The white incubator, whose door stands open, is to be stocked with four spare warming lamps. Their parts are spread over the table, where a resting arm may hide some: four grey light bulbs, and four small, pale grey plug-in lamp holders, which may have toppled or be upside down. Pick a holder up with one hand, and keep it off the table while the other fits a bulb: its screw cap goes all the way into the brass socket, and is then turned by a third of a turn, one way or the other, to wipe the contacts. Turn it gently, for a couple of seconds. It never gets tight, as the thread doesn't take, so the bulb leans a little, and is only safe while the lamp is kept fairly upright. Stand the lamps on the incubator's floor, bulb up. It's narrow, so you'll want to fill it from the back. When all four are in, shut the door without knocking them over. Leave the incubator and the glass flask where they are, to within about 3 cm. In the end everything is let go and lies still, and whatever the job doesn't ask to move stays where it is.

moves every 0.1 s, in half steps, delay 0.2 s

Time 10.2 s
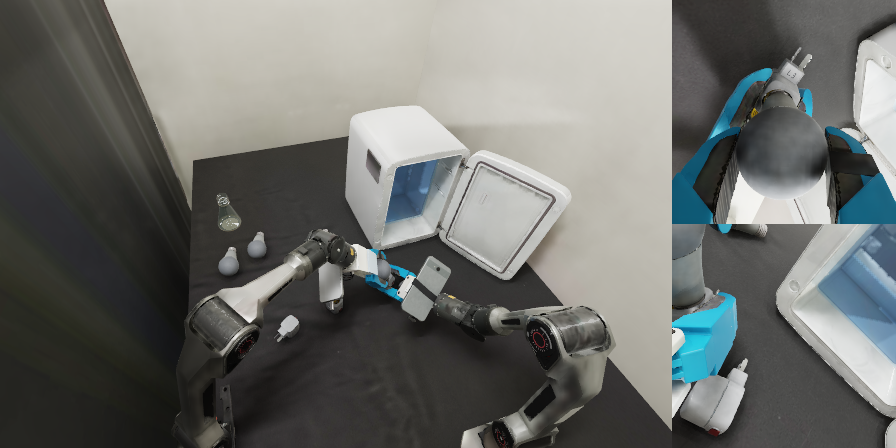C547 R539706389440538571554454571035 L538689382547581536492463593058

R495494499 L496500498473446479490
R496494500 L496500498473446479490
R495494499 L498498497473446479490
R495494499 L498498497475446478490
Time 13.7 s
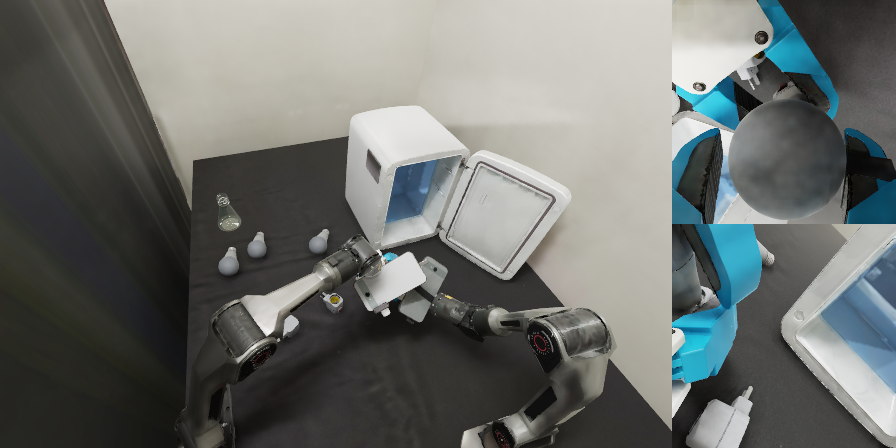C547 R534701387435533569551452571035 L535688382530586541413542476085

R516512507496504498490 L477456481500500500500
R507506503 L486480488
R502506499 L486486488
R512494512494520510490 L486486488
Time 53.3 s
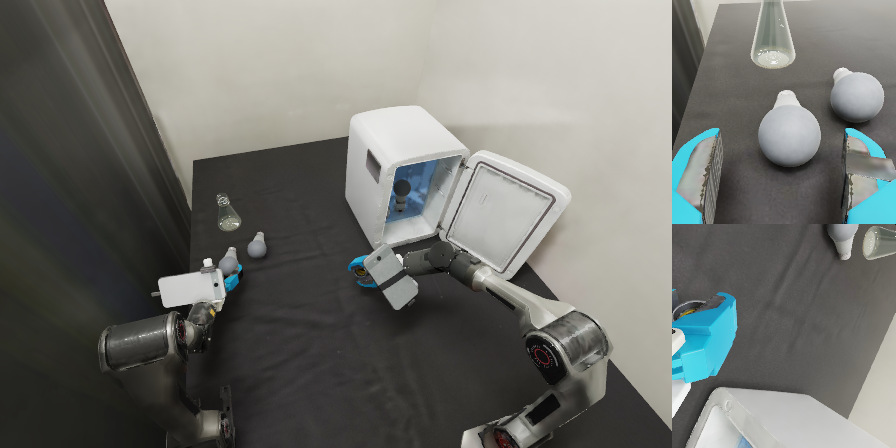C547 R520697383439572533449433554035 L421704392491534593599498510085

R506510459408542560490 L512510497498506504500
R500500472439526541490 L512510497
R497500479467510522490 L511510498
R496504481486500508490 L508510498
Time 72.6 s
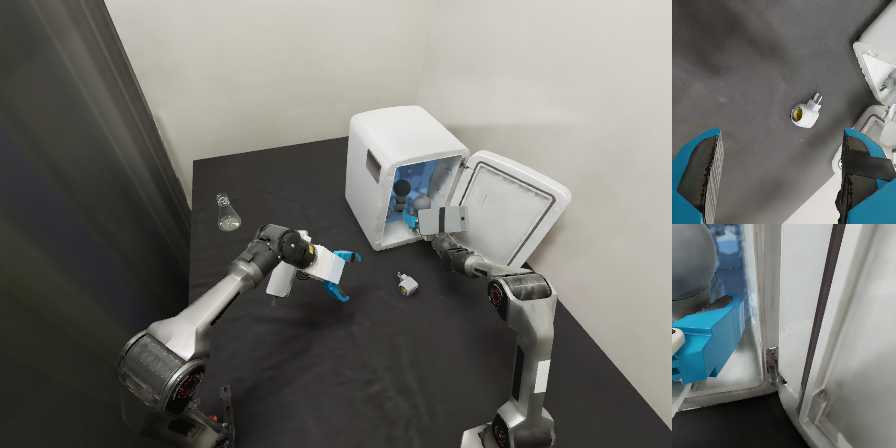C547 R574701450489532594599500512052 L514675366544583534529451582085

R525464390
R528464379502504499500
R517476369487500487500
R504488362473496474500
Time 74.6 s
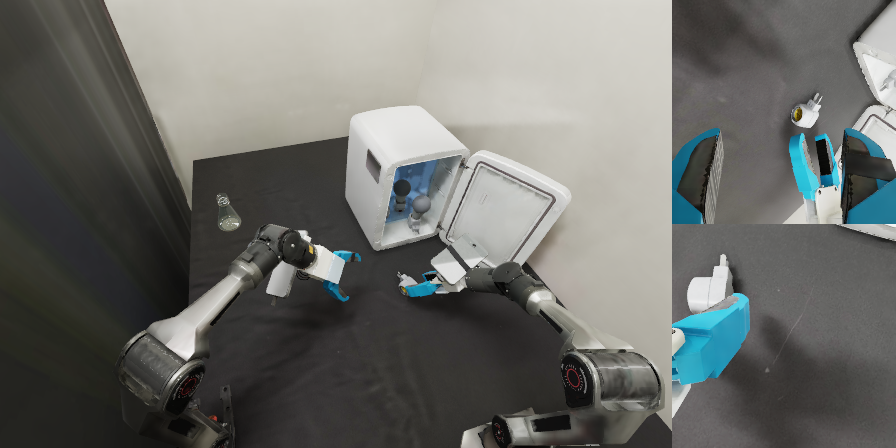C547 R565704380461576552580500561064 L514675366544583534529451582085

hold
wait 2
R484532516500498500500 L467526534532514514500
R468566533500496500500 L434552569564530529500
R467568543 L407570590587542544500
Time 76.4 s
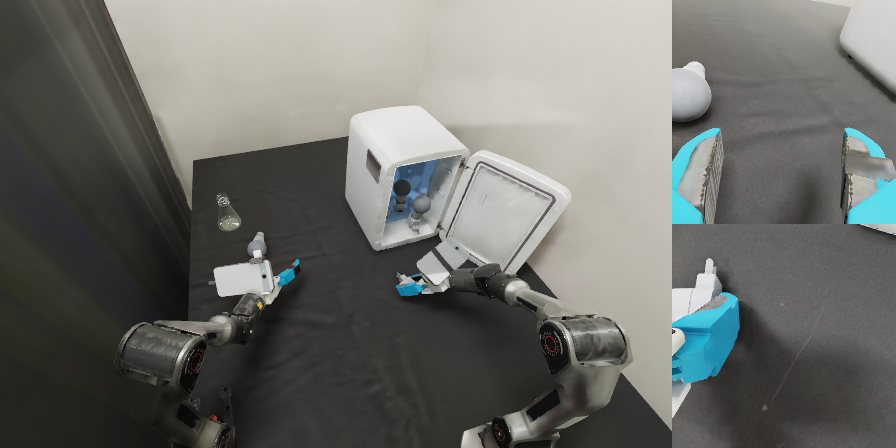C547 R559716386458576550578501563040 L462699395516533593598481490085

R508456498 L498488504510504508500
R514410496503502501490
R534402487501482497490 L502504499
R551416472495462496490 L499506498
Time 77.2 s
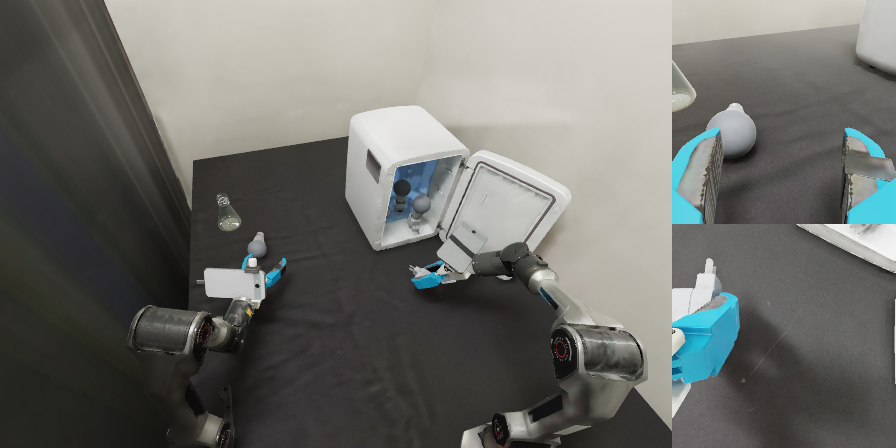C547 R569703384453578542566499575040 L455697397513521597599500487085

R477572488499490505490 L498504497
R486552497
R492516507
R494504506502500503490
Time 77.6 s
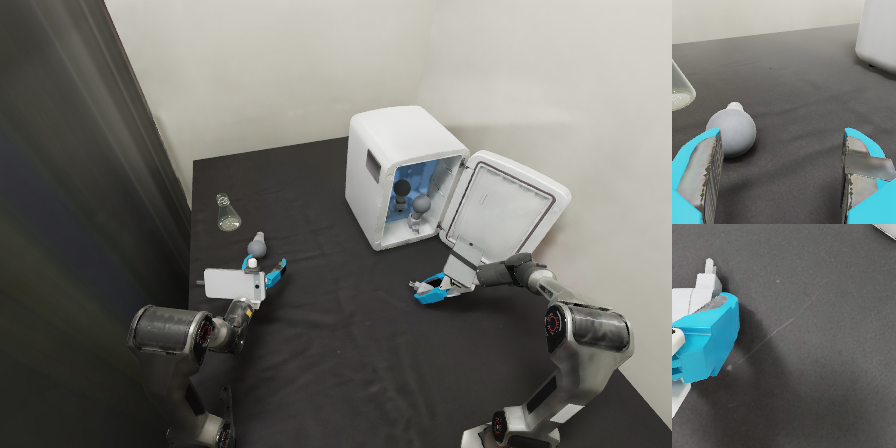C547 R570716380446577534554500584040 L454698396513521597599500486085

R496504500499500503523
R497506499499500503523
R497506499499500503519
R495502499
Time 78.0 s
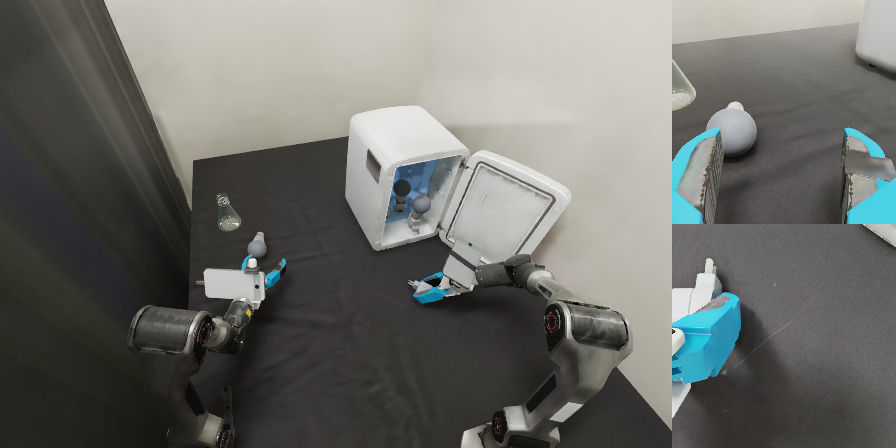C547 R570716381446577535554500584052 L454698396513521597599500486085

R493502497
R493502497
R495502499
R516462488500498500500
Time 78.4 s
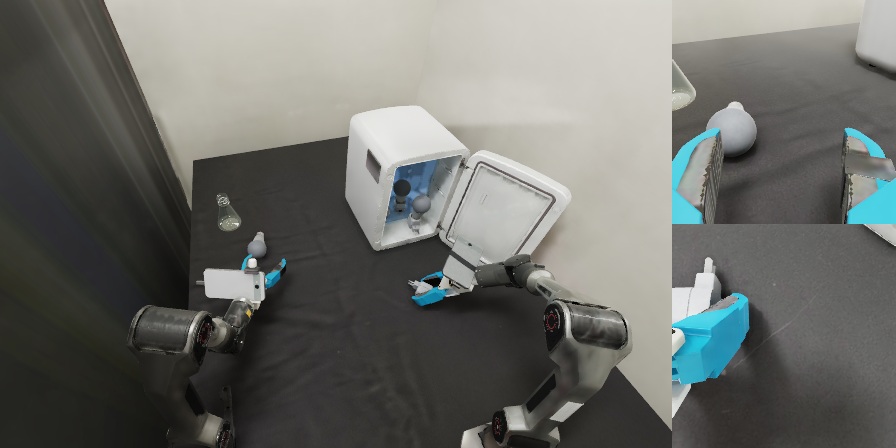C547 R570716381446577535553499585062 L454698396513522597599500486085

R538422477503496498500
R532418467509474476500
R516426467517452458500
R499456475520434439500
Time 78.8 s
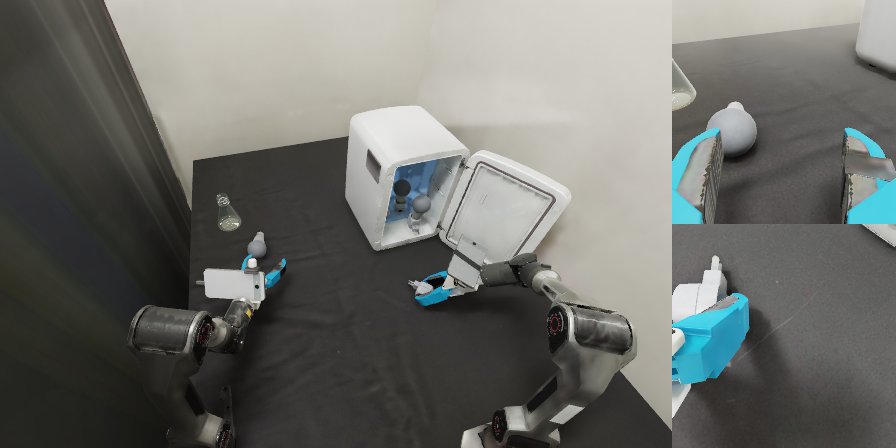C547 R572712380446577534552499586062 L454698396513522597599500486085

R493476481522426428500
R494486482521422422500
R500488484522422419500
R506488490521424418500
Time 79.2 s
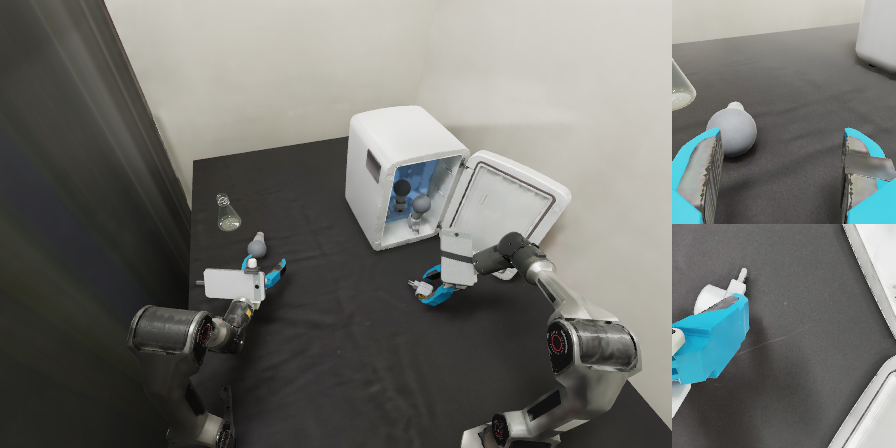C547 R571706376462589525513479597062 L454698396513522597599500486085

R510488494520424416500
R514488496520426413500
R514492496521428411500
R501486506529430413500
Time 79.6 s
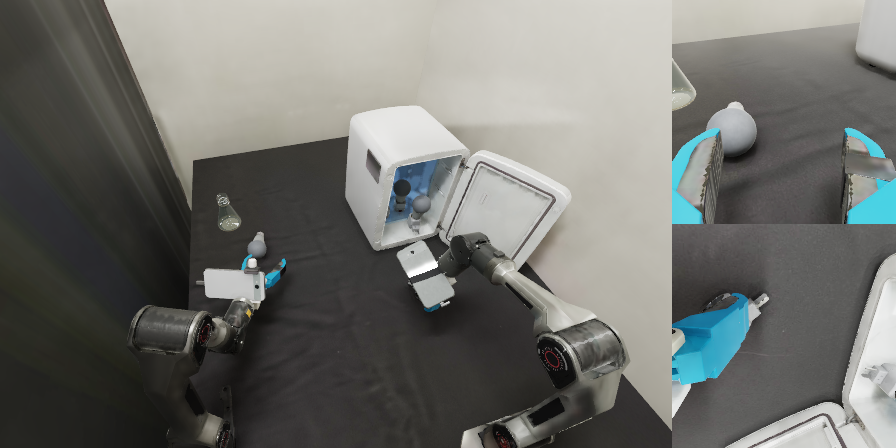C547 R569707372489597522464475590062 L454698396513522597599500486085

R488480512533432415500
R495478515526456442500
R506478518517480469500
R515480514509498488500
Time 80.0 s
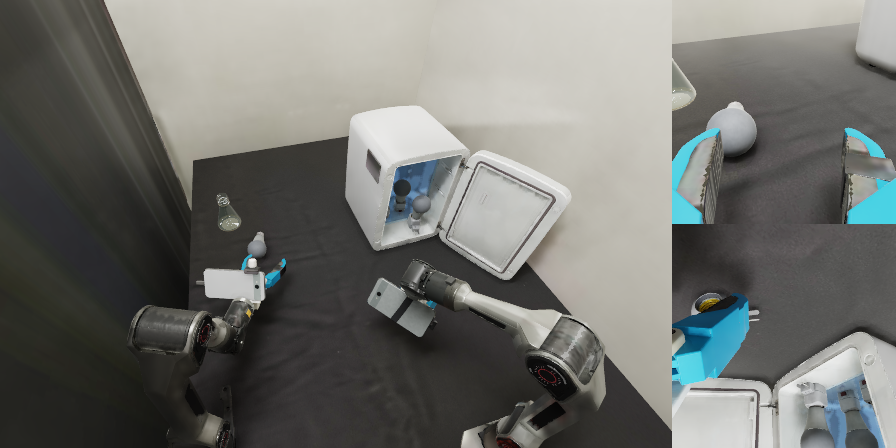C547 R565706371523589540418495558062 L454698396513522597599500486085

R517484509506502494500
R516488507504502495500
R514488508504502495500
R512490504
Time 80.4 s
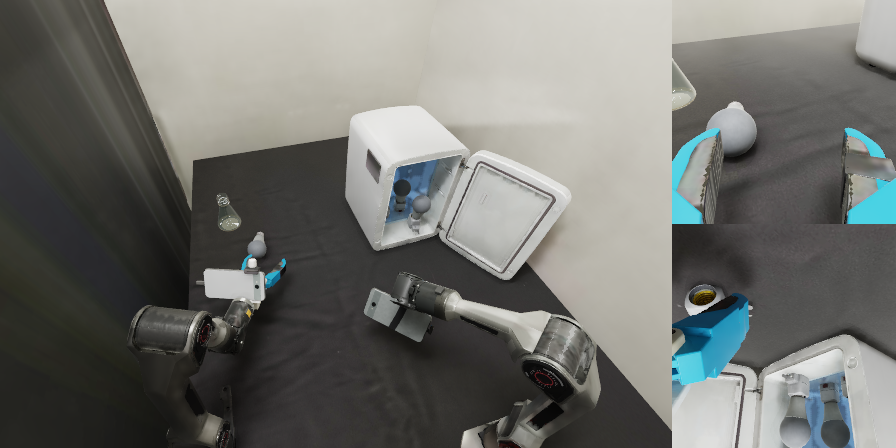C547 R565705372527585545415499553062 L454698396513522597599500486085

R507492503
R503496501
R501496502
hold
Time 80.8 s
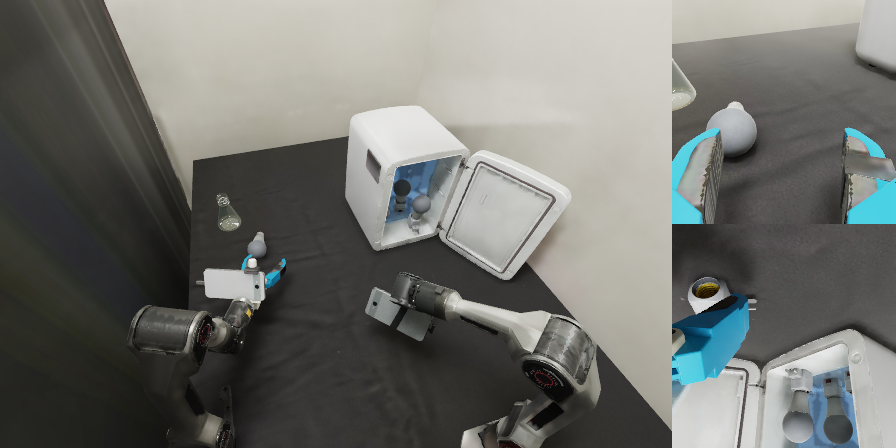C547 R566704373529584546415500553062 L454698396513522597599500486085

hold
R514514508501496502500 L471516529496490500500
R532530514501494502500 L442532558491482501500
R534552522 L420542576488476500500
R526562529501498502500 L408546576488474500500
R511554531 L441532545493482500500
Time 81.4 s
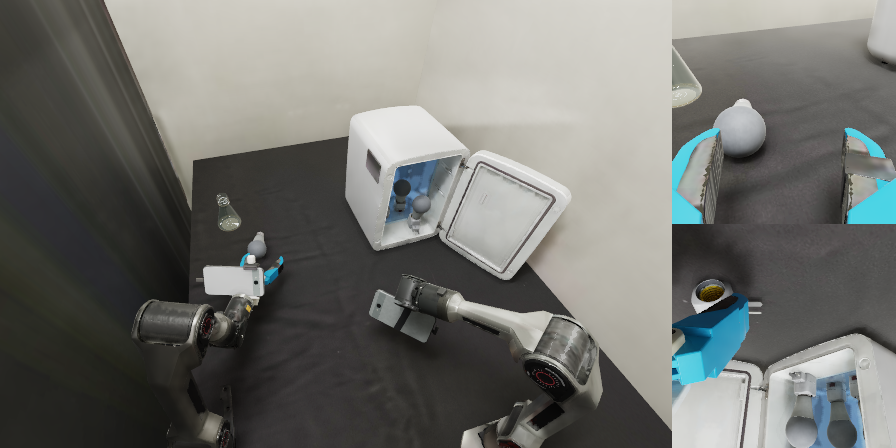C547 R570708373529584546415501553062 L450701401509524597600500491085

R506548526 L474516518496492500500
R497526518 L493504504
R491508512 L498500504
R492502507500498504460 L498498504
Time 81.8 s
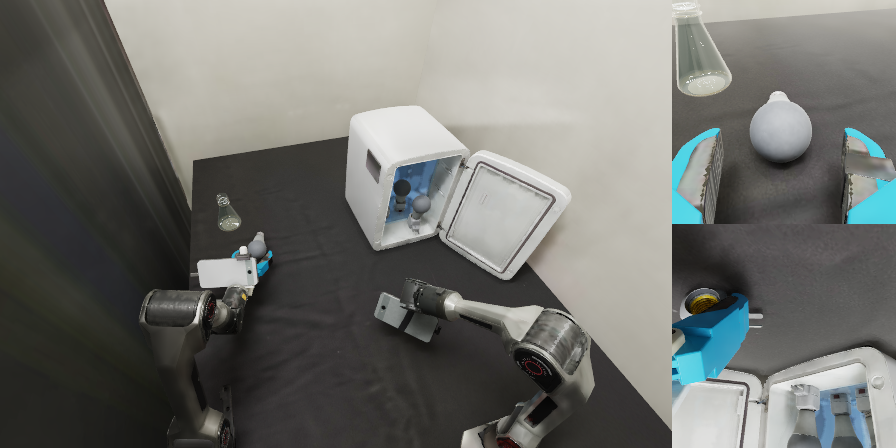C547 R573715377529584547415501552062 L441706408501527596600499499085

R491500508500498504460 L499498505
R492502507500500504460 L498498504
R492500507500500504461 L498496504
R491502505500500504461 L499496503
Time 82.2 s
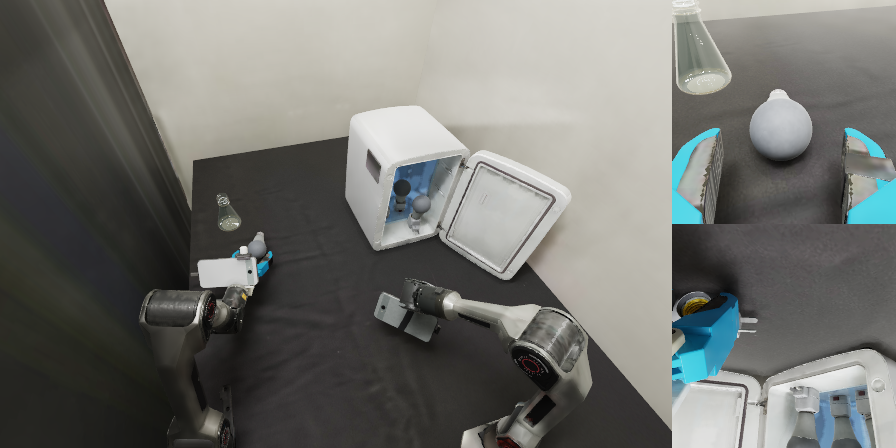C547 R573716378529584547414501552040 L441706408501528596600500499085

R491502505500500504461
R487464501
R481426500503498505490
R489406493
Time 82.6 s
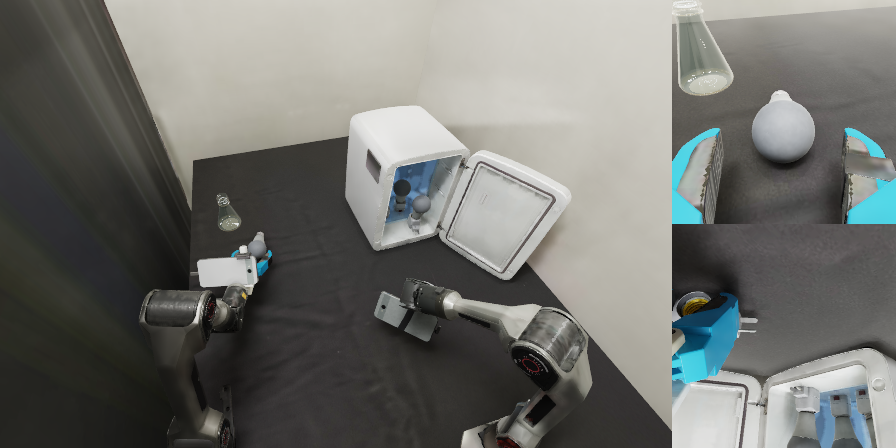C547 R573715378528584547415500552040 L441706409500528596600500500085

R501402486502500499490
R505436485
R504468488
R501488490
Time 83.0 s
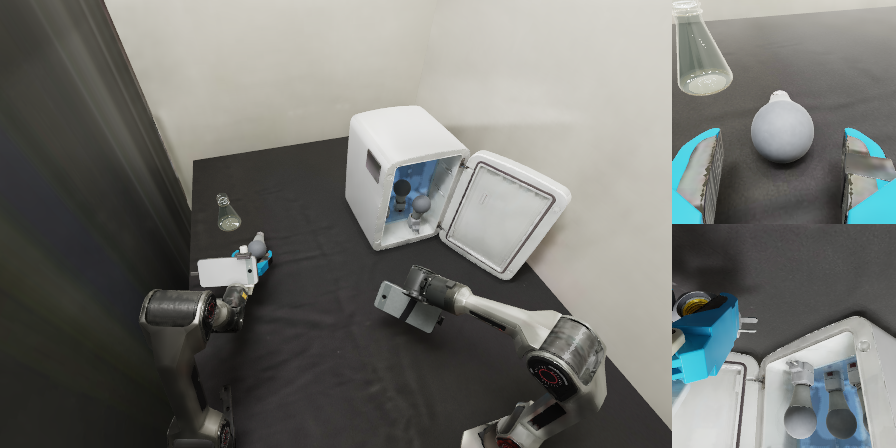C547 R571703378527584548415497552040 L441706409500528596600500500085

R500492493
R499492494
R500492496
R500492496
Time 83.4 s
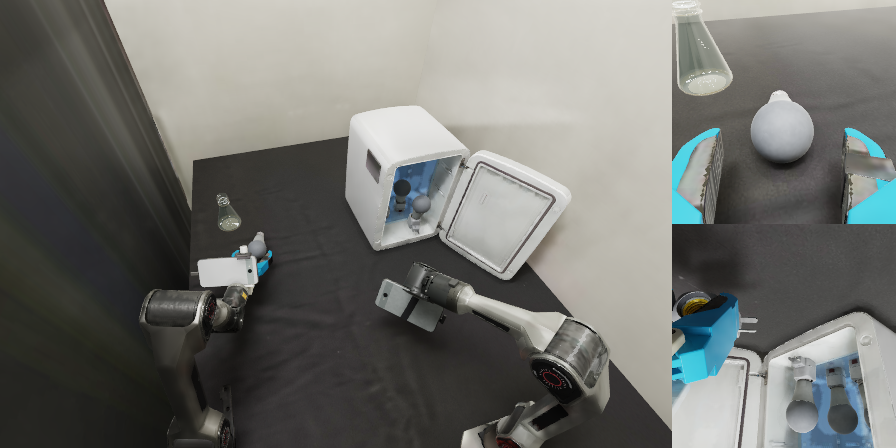C547 R572701377527584547415499552040 L441706409500528596600500500085

R499494498
R499496498
hold
hold
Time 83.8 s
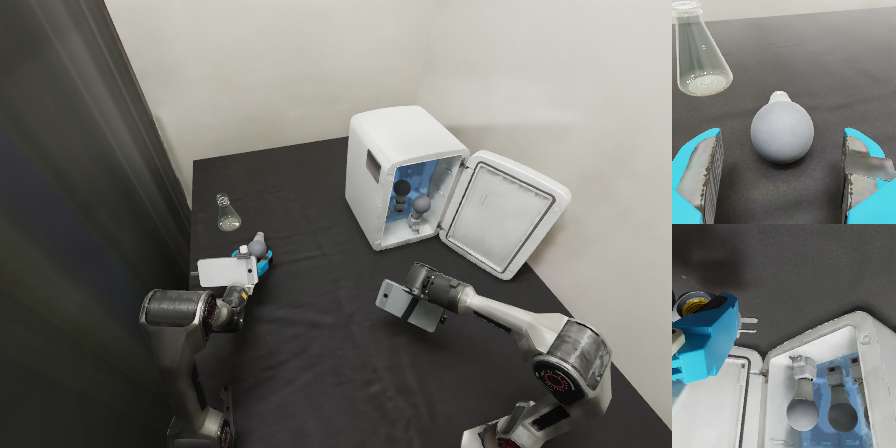C547 R572700377528584547415499552040 L441706409500528596600500500085

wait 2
R515488505522518524490 L501518532
R530476508543534549490 L500534566502500499500
R508482509550544575490 L500544570
R479492515547544586490 L499546557497500499500
R438500514535540598490 L499530529
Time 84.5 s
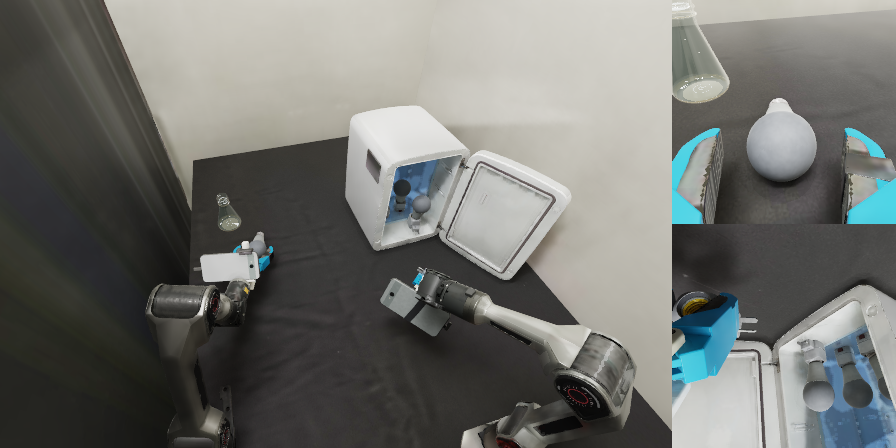C547 R574697376520581555422479559040 L441708415500527596600500500085

R414504507525536604490 L498516508
R394504498513532608490 L498514497497500499465
R383502491505530609490 L498514497497500499465
R373506478490528608490 L498512497497500499480
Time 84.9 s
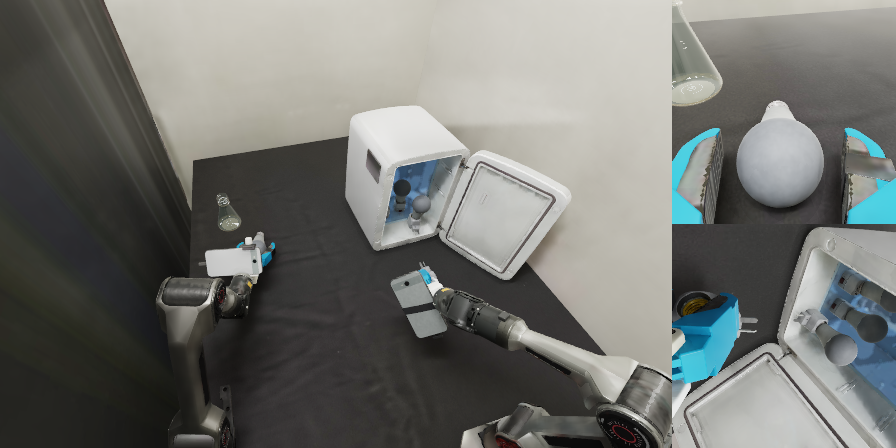C547 R566697377494573569462435566040 L441711421500527596600500500078

R367510468481524609490 L498512497497500499493
R364522444465520602490 L498514497497500499493
R362532424453518600490 L500512496497500499493
R404520445464512568490 L501512497
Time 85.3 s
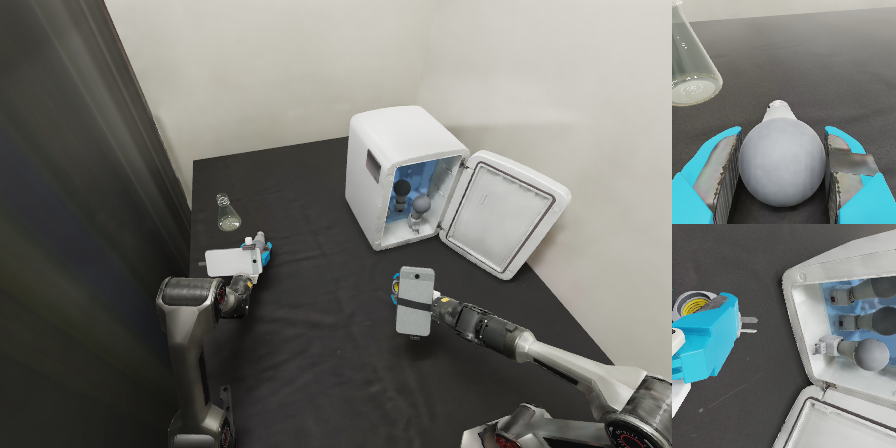C547 R546698373465563569515431571040 L441711421500527596600500500057

R443506471480504537490 L501512497
R475502489494498513490 L503472482496500498490
R487506494497498507490 L506432466493498492490
R489506493496498505490 L526414461486492464490
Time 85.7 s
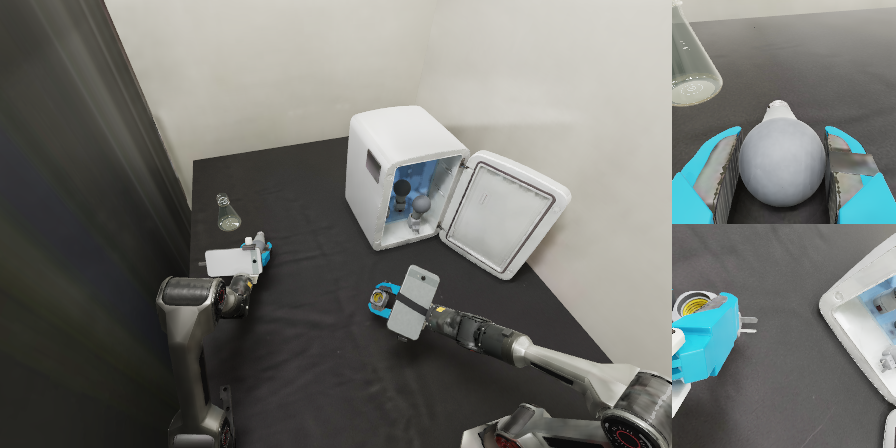C547 R533700367449558563542453577040 L441711420500527596600500500057

R489508493 L547406470481486437490
R490508494 L572434461471478412490
R490508494 L587460450461472400490
R492508495 L597474435455464397490
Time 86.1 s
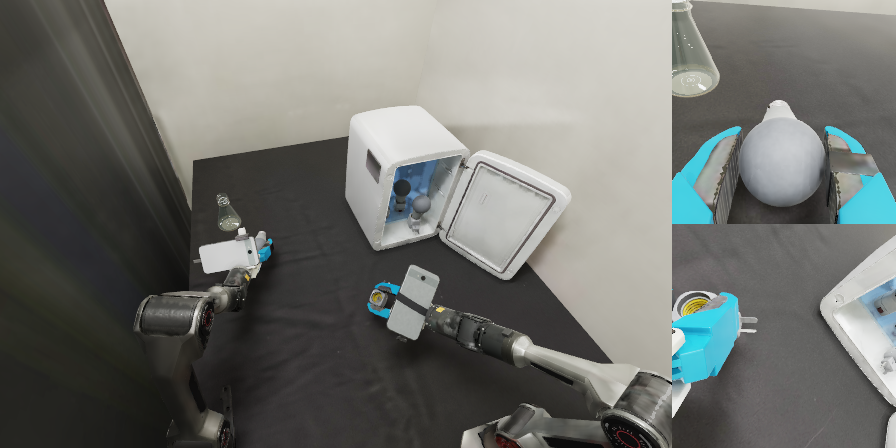C547 R533699366448558563542453578040 L446700414502537593598479506057

R496506498 L601478428452460396490
R501506497 L603472422449454400490
R502506499 L596468426454452407490
R504504500 L569470447466460432490
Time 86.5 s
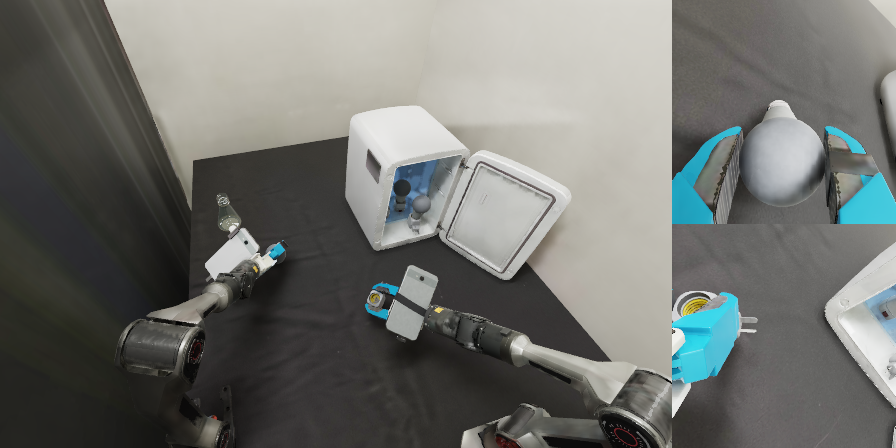C547 R531700366447558562542455579040 L461698404510557581570438535057

R503502501 L568466446465452437490
L574462440460442433490
L581454433455428424490
L583452432454418423490
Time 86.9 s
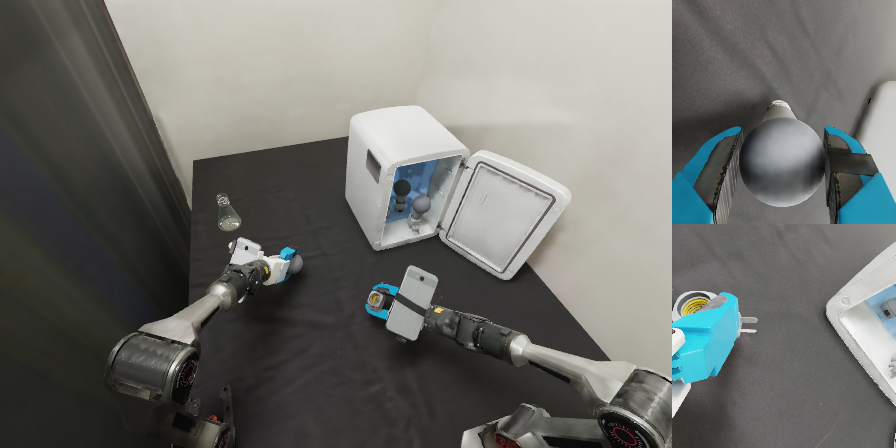C547 R531700366447558562542455579040 L474697393516571569528430565057

L581450437455414424490
L582448442457410428490
L586448444461406430490
L589446447462404432490
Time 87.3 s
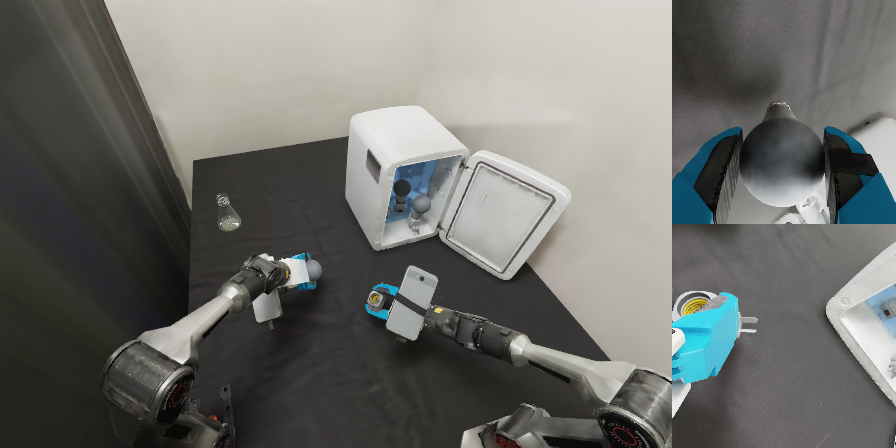C547 R531700366447558562542455579040 L488692382519581556469451581057

L596444443463404431490
L600446438462406429490
L609448425460406429490
L615448415455408429490
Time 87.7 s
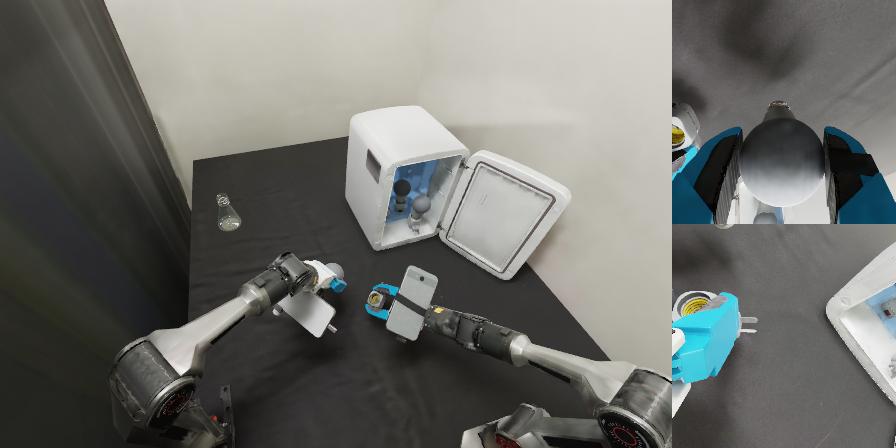C547 R531700366447558562542455579040 L504684372522585548419489557057

L600466429462426441490
L580486447470442453490
L548498471482468474490
L523496488491484485490
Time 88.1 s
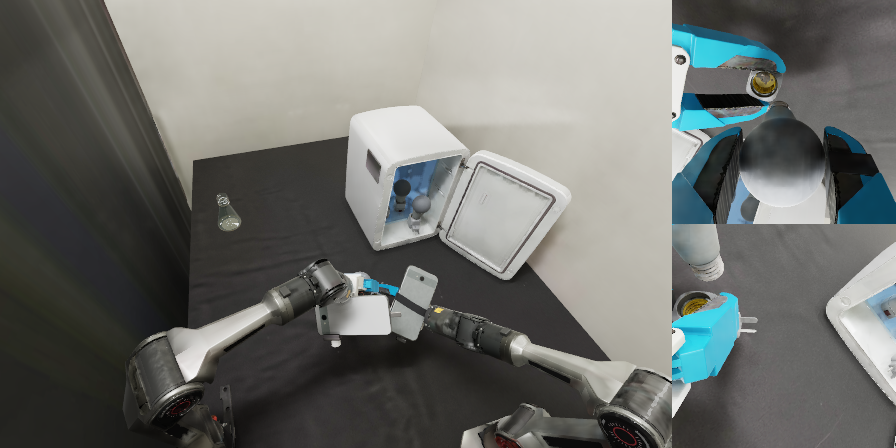C547 R531700366447558562542455579040 L522679360530586542405528511057

L512488497499496491490
L511484498500498493490
L511482498501500495490
L511484498501500495490
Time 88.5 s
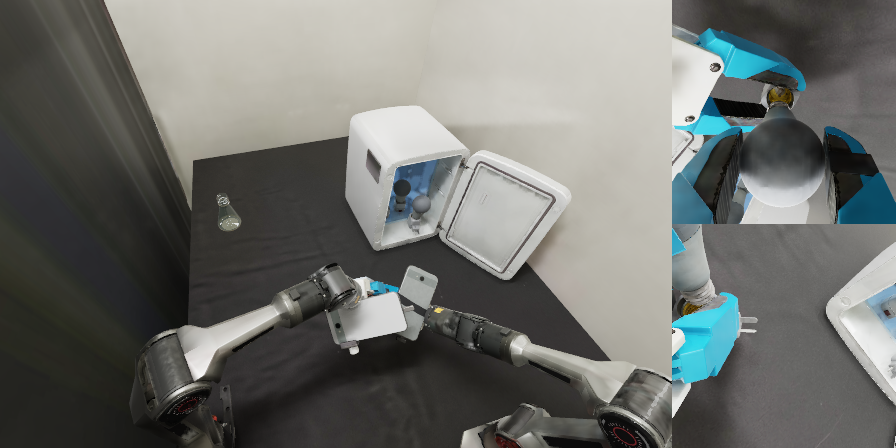C547 R531700366447558562542455579040 L524680358531586540406534499057

L511484498
L509486499
L506488499
L504490500
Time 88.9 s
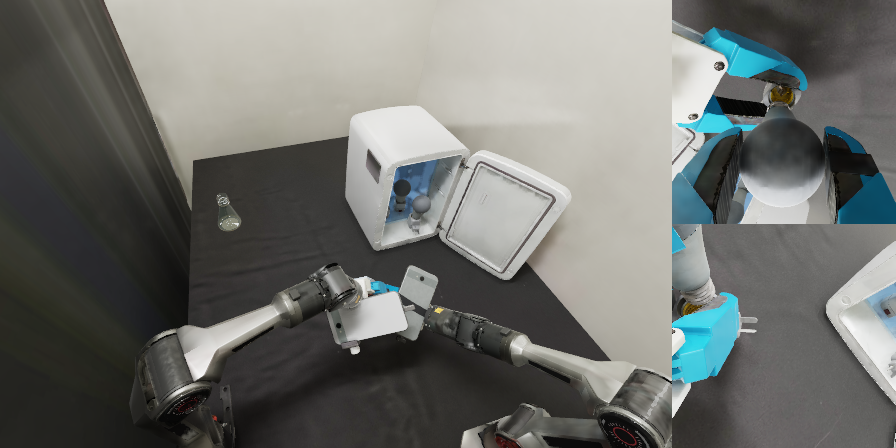C547 R532700366447558562542455579040 L525680358532586540406535499057

L504492500
L503492501
L503492501
L503492501
L503494501
L503496501
L501496502
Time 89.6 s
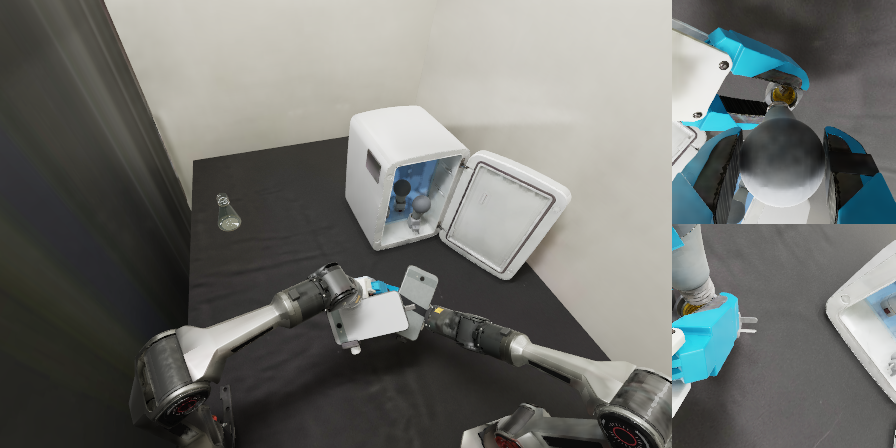C547 R532700366447558562542455579040 L525679358532586540407536499057

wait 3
L502502499497500502490
L501508497491500505490
L504516500490502506490
L505534501491502508490
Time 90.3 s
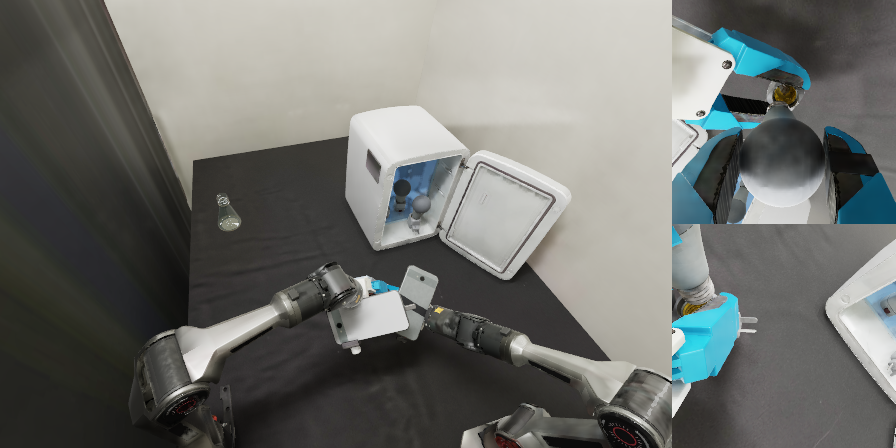C547 R532700366447558562542455579040 L526678358533586540407537498057

L504550502493502509490
R496498498 L501562502493500509490
R493496497 L502566503493500509490
R488492496 L500570504493500509490
